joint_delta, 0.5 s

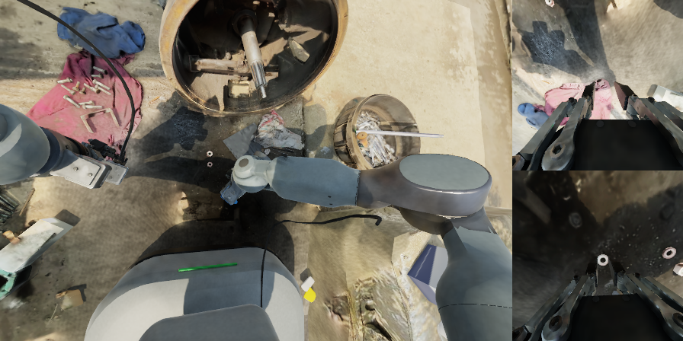R joints -9 65 -89 80 -12 -17 -42, 280 -96 -9, -6 3 -100, 64 76 -1, 22. L joints 22 -29 44 -109 25 25 71, 328 250 188, 1 1 -100, -91 42 0, 35. Camera 284 1 759, 5 -24 -97, 0 -97 24

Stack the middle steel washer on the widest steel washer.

R540426504585510480484495 L500500500500500500500501
